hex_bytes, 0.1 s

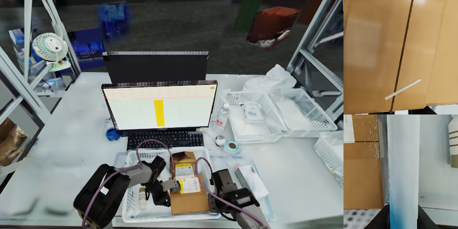R 188 776 220, -2 97 25, 100 1 6, 18. L -19 856 241, 47 82 -31, 28 -48 -83, 11. Camera 880, 0 73 68, 100 0 0

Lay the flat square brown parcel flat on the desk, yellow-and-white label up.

8008008007F9803800FFF800800800805806805E2F
